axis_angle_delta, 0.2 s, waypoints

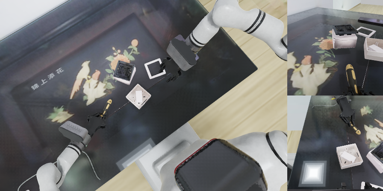R 333 -150 150, 0 47 -88, 100 0 0, 45. L 376 168 18, 37 -69 -63, -88 -47 -1, 15. Camera 209 52 841, 15 -11 -98, -58 -81 0

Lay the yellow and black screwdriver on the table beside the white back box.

right position: 0.0 0.0 0.0; gripper: 4.5
left position: 0.1 -0.6 -0.3; rotation: -1.00 0.06 0.04 0.9; gripper: 3.6
